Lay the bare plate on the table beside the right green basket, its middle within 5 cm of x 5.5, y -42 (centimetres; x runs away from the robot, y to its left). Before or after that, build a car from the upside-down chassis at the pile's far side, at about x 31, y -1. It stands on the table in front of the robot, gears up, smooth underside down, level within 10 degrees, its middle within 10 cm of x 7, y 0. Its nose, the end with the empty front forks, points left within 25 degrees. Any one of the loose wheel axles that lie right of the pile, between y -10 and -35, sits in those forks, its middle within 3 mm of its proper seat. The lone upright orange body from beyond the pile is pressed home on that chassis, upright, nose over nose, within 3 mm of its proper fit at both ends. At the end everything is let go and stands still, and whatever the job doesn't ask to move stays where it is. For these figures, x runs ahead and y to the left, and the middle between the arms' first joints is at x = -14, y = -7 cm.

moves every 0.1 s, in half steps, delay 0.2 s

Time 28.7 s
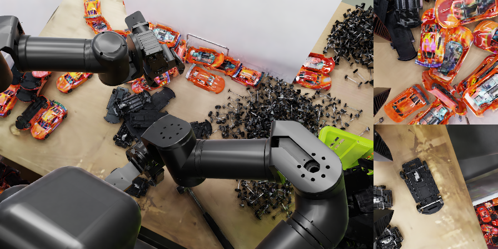C569 R466736301478597499427485567070e550636272 L485728371517598512585479548066e394658337

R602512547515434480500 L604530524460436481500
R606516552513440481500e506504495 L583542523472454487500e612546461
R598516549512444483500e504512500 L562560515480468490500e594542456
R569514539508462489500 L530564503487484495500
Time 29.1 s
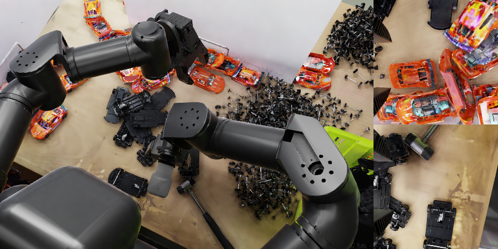C569 R485737308491600501403491521070e551630270 L507733377529596498553486583066e418669333

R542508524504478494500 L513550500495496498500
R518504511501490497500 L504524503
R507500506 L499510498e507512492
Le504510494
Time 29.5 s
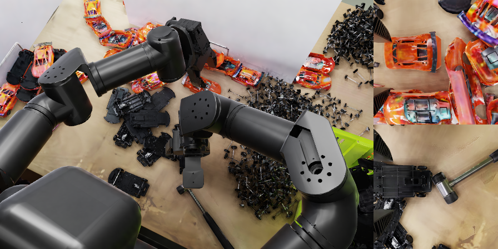C569 R497740314497600504400497495070e551631270 L513743378533594495544490589066e430674327

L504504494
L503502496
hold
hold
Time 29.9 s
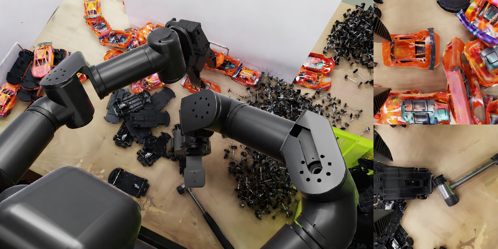C569 R497740314497600504400497494070e551631270 L513744378533594494544490589066e431675326

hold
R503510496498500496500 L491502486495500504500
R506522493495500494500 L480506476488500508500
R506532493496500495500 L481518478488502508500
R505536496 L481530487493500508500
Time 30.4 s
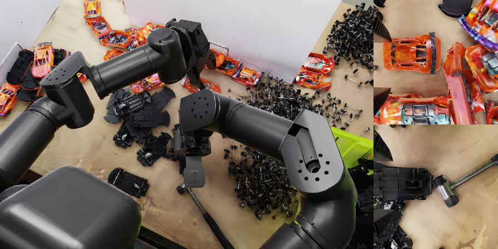C569 R497741314499600503400499494070e550632271 L513744376531595491544494589066e431675326

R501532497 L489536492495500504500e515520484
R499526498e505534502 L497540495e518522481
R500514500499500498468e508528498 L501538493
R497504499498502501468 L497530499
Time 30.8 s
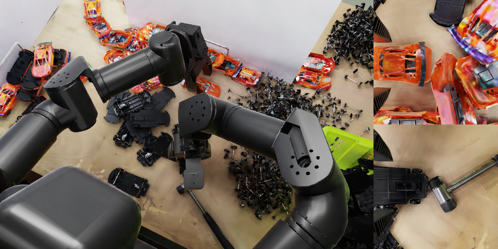C569 R498747313500600502400500494070e549635273 L510749374527595487545499589066e433677324

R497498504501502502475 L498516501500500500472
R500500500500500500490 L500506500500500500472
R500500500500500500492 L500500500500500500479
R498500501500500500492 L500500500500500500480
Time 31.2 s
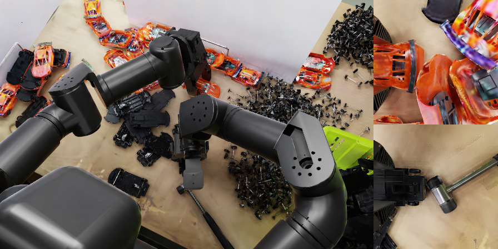C569 R498748313500600501400501495047e550638273 L510754374527595486545500589060e435678323

R498500501500500500492 L500500500500500500480
L500500500500500500480
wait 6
R500500500500500500522
R500500500500500500522
R500500500500500500517
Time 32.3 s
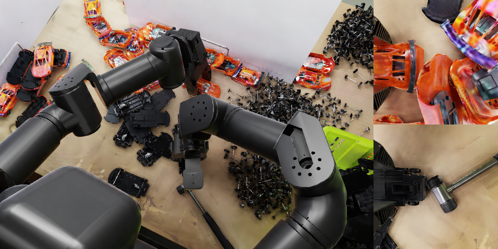C569 R498748314500600501400501495048e550638273 L510754374528595486545500589059e435678323

R500500500500500500507
hold
hold
hold
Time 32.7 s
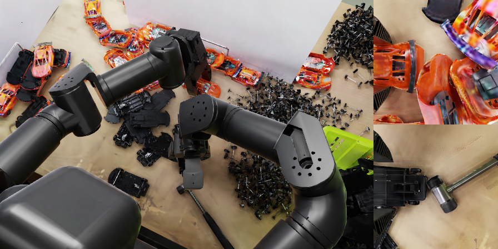C569 R498748314500600501400501495067e550638273 L510754374528595486545500589059e435678323

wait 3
R500500500506500499500
R500500500512500497500
R499498498514500498500
R498496501516502497500
R498496501514502498500
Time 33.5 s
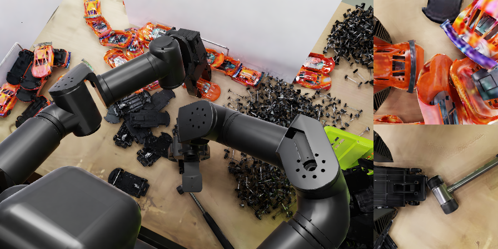C569 R498748314502600507400502495067e551639271 L510754374528595486545500589059e435678323

R497496499513500499500
R499498498506500499500
hold
hold
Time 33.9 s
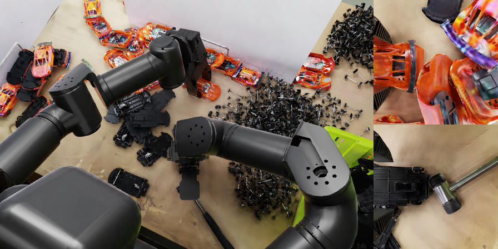C569 R498748314504599517400504496067e554639269 L510754374528595486545500589059e435678323

hold
R502508499501502502500
R501514497501504506500
R500512496500502504471
R501504497498500501471
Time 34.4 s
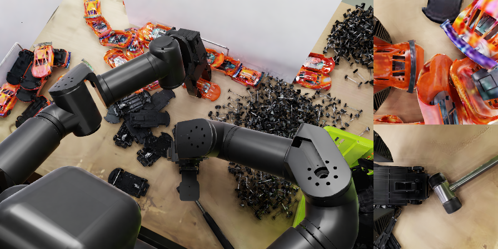C569 R498748315503598518400503497067e555639268 L510754374528595486545500589059e435678323

R499502498500500500477
R499502498500500500486
R499502498500500500486
R499502498500500500486
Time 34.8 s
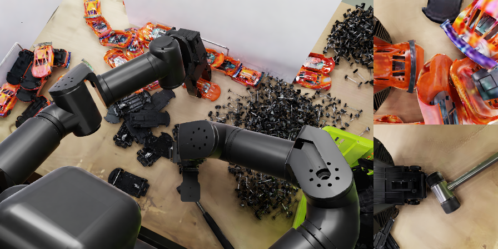C569 R498749314502598517400502498053e555640268 L510754374528595486545500589059e435678323

hold
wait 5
R500482496 L500482500
R501464493 L500464500
R517452474499516503490 L496438500504504500490
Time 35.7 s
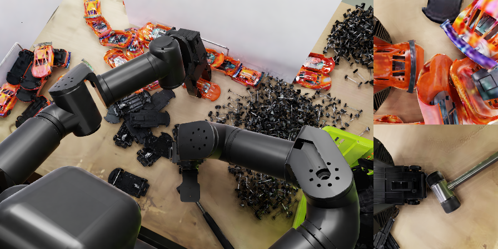C569 R497749314502598517400502498053e556640267 L510754373527595486545500589059e434678323

R531446457500534504490 L490420498507510501490
R553462429500552504490 L474432486518532505490
R565478412498566505490 L460454475528550509490
R570488399494570507490e571538363 L445470464533560513490
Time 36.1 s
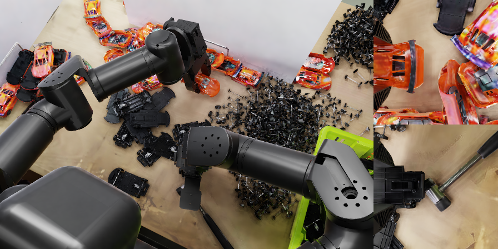C569 R503741306503599516401501516053e563638257 L507741372525596488551498586059e427678326

R566486401497570508490e559544351 L442476456533564513490
R559492409497570508490 L440476457535564513490e406470526
R555498415497570508490 L439474460535564513490e410456524
R552508427497570508490 L440468462535566514490
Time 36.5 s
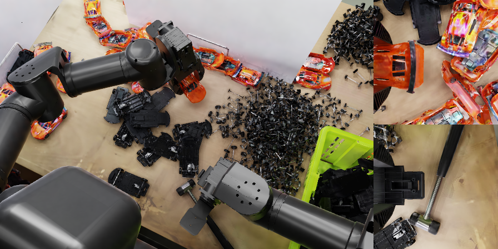C569 R518738287506599511423498563053e576644230 L496734366515599502582487555059e409677331

R548514433497570508490 L440470462535564514490
R545518441496572506490 L440474457533564513490
R541524446494572507490 L441474455530566512490e427442505
R539526451497570508490e490522445 L442478452523568516490e435434504
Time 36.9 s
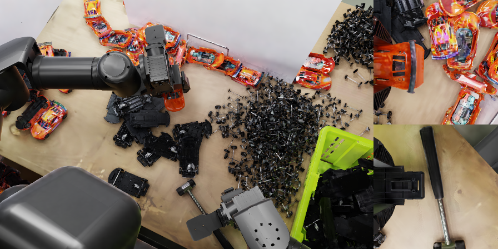C569 R530740272506600506466496594053e578650207 L484729358511597521599487508059e392669335

R542524452497570508490e489516448 L440480451520568519490
R539522455496564506490 L446486446512570521490
R539520464497558504490 L447490439504570522490
R528526476501540502490 L451494437497566526490
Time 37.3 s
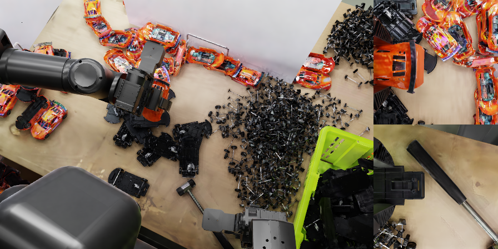C569 R538746261501600500518500598053e576653197 L472725347513594530591502458059e380659335

R523532487502522499490 L452500436494564529490e515446508
R514532491500510500490 L458504434490564531490e536440512
R512528497 L455504437489564534490
R504516500500500500518 L458512434489562534490
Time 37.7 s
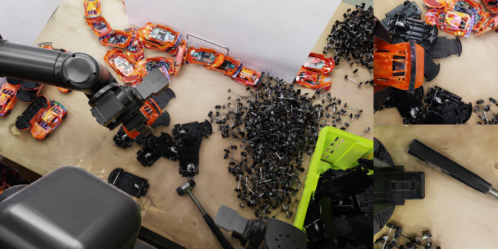C569 R543752256500600499542501591053e575653193 L462725332507597521557513419059e380652335

R502506499500500500518 L463516429487562533490
R502500504502500499514 L471528419487564533490e600462506
R502500504500500500506 L477536413488562532490e622464501
R500480504 L481542416491560533490
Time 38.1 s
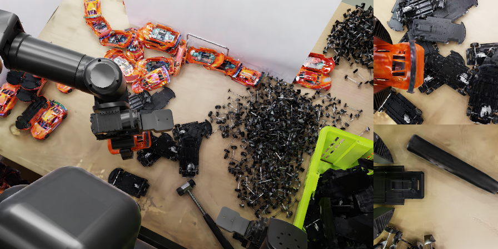C569 R544755255500600499542501591066e575654194 L454728316491599511511512401059e394646337

R500458504 L487550416490554531490
R493434528 L495542436492538521490
R485422544 L494528459494524511490e562508482
R486438551 L497512484498510505490e529494491
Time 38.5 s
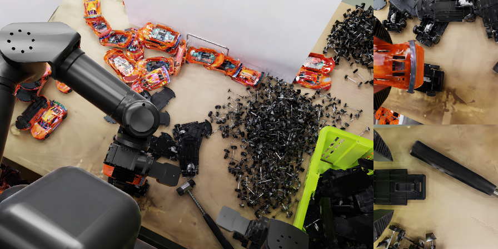C569 R543750255499600497543503590070e575653193 L451736299475596511469503405059e418644336

R492462544
R497482526
R502492514
R503496505e498508496
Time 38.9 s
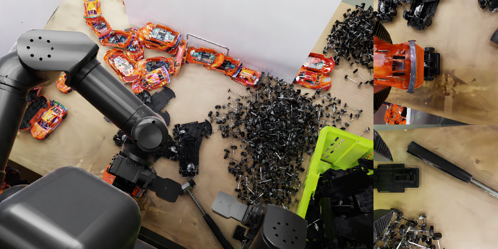C569 R540740262499600498542502591070e577651200 L450739295472595512461500408059e424645334

R503498505
hold
hold
R502498504
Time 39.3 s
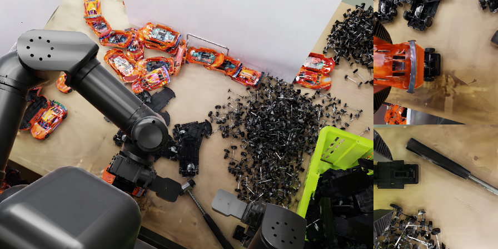C569 R540740263500600499542501591070e577652200 L450739296472595512461500408059e424645334

hold
hold
hold
hold
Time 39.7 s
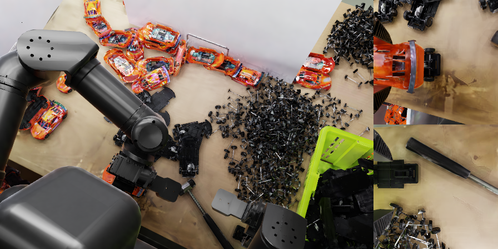C569 R541740263500600499542501591070e577652200 L450739296472595512462500408059e425645334

L503520501
L503540501499498498490
L499556498
L496560497
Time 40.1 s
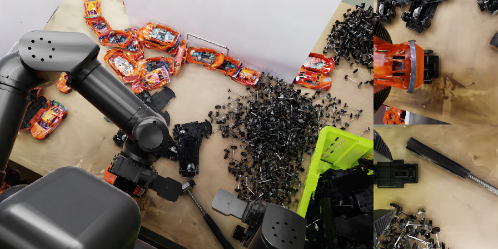C569 R541739263500600499542501591070e577652200 L451741296472595512462501408059e425647334

L496542495
L495522494
L498514496
L499512498
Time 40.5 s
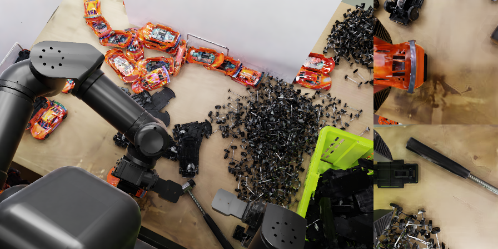C569 R541739263500600499542501591070e577652200 L451750296473595512463501407059e424656334

L499512498
L499512498
L499508498
L497504499e502494499
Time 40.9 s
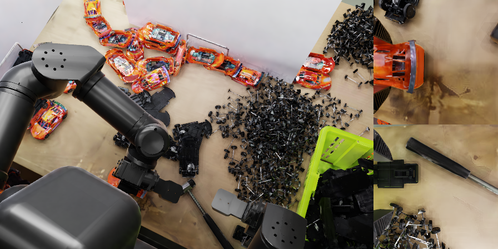C569 R541739263500600499542501591070e577652200 L451752296473595512463500407059e424657334

L497504499e502494499
L497504499
L497504499
L497504499
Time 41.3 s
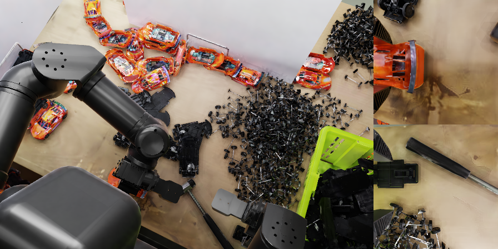C569 R541739263500600499542501591070e577652200 L451753296473595511463500407059e425657333

L497504499
L497504499
L497496499
L496488497
L498482496
L500480500
L500488500
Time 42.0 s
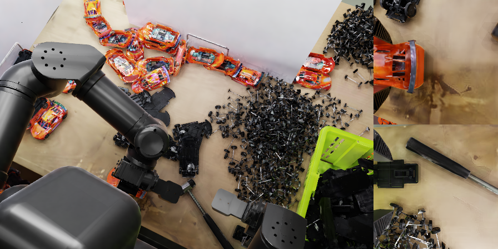C569 R541739263500600499542501591070e577652200 L451751296472595511463500407059e425656334

L502496499
hold
hold
L500504500
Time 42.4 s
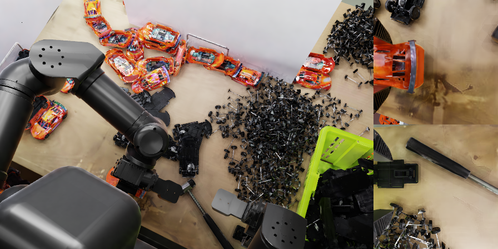C569 R541739263500600499542501591070e577652200 L451750296472595511463500407059e425654334

L500510500
L502514499
L499514498
L498510496
L497504495
L498502496500500500516
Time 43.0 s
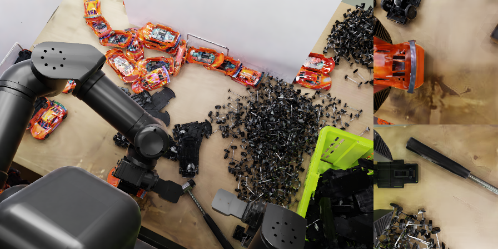C569 R541739263500600499542501591070e577652200 L451752296473595512463501407059e425656334

L498502496500500500516
L496500497498500501513
L497500499498500501506
hold
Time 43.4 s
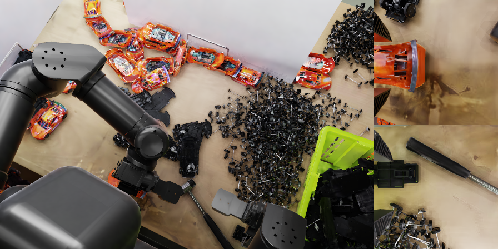C569 R541739263500600499542501591070e577652200 L451752296473595512463501407071e425656333

hold
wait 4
L500482500
L500462500
L501434511
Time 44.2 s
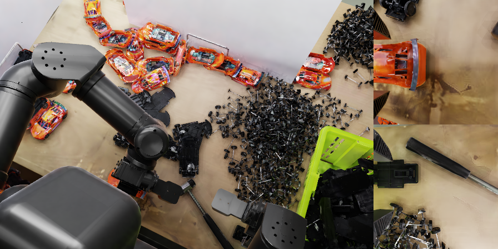C569 R541739263500600499542501591070e577652200 L450752295472595511463499407074e424655334

L498416519
L496432524
L495456522
L494480511e491472500
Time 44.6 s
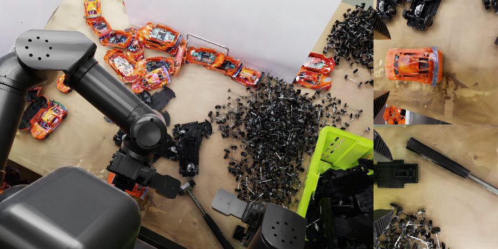C569 R541739263500600499542501591070e577652200 L450739297472595510463499407074e423646334

L500492504e499482498
hold
hold
hold
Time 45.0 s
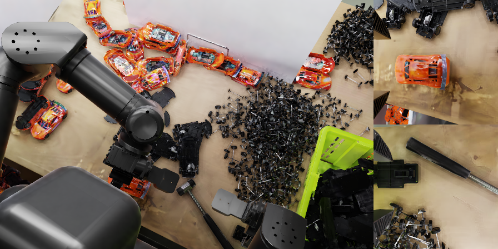C569 R541739263500600499542501591070e577652200 L449735299472596510463499407074e421640335

hold
hold
hold
hold
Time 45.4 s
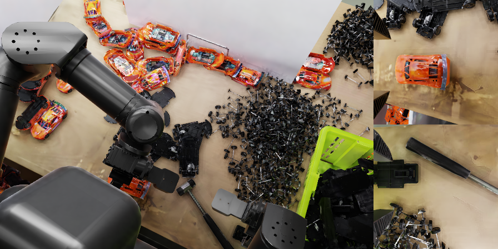C569 R541739263500600499542501591070e577652200 L449735299472596511463500407074e421640335

hold
hold
hold
hold
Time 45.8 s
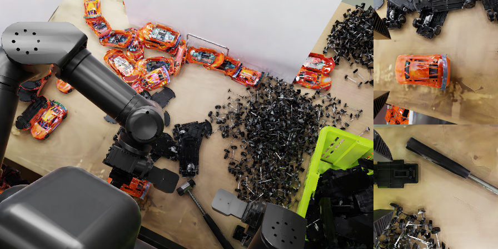C569 R541739263500600499542501591070e577652200 L449735299472595511463500407074e421640335

hold
hold
hold
hold
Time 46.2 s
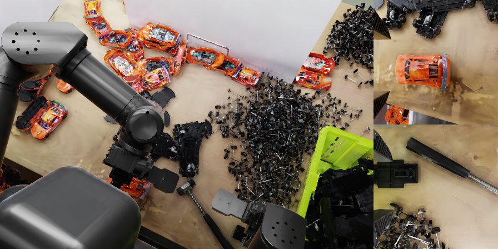C569 R541739263500600499542501591070e577652200 L449735299472595511463500407074e421640335

done
